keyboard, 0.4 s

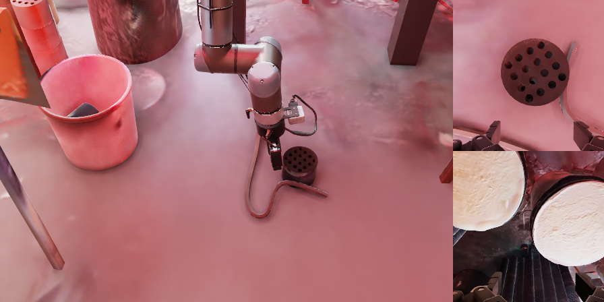R 709 46 1810, 5 89 46, -99 0 11, 87. L 112 1106 910, 14 99 2, 9 1 -100, 88. Camera 1205, -2 76 64, 100 2 0

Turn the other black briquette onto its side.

L> d3 f19 x25
